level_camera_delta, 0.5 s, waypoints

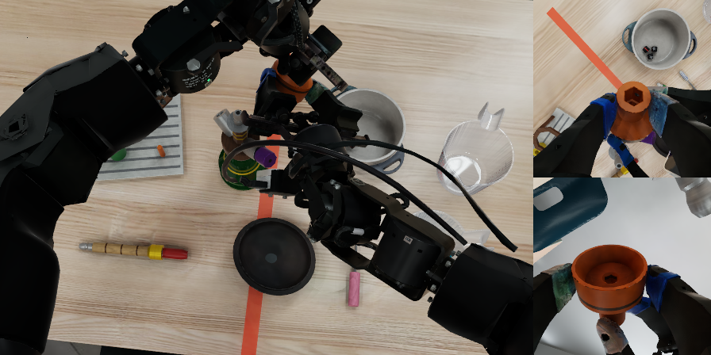R 26 691 347, -26 32 91, -85 -53 -5, 52. L 45 656 364, 30 93 23, 66 -3 -75, 25. Camera 897, 0 95 31, 100 0 0

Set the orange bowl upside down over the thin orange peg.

R500500500500501499521 L498502500500500500486
